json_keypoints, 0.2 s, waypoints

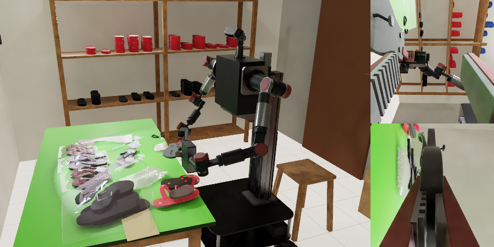R 364 -42 68, 55 83 10, -8 -7 99, 4. L 429 192 157, 0 -100 -2, -1 -2 100, 42. Camera 953 1674 868, -33 -88 -34, -94 35 0
{"right": {"points": [297.7, -140.9, 55.6, 364.9, -40.8, 55.8, 363.0, -42.5, 79.5]}, "left": {"points": [428.4, 311.6, 159.2, 428.3, 191.2, 188.1, 428.7, 192.1, 126.6]}}

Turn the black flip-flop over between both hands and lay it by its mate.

{"right": {"points": [310.7, -149.3, 69.0, 371.6, -45.5, 69.7, 370.3, -46.8, 89.6]}, "left": {"points": [427.8, 312.6, 158.6, 427.7, 192.1, 186.6, 428.0, 193.1, 126.8]}}
